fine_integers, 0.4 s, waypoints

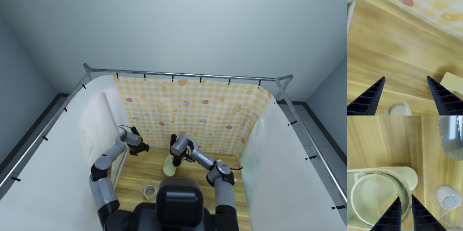R 422 -12 205, 2 1 -100, -99 17 -1, 19. L 519 258 157, 19 -9 -98, 35 -93 15, 80. Camera -60 -7 1278, 66 2 -75, 4 -100 1
42209,-1156,20493,-20127,23829,6,1858,51931,25763,15729,29540,5524,2551,7952

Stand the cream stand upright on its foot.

42573,-1031,19247,-19821,24341,-87,0,51932,25737,15728,29526,5522,2532,8002
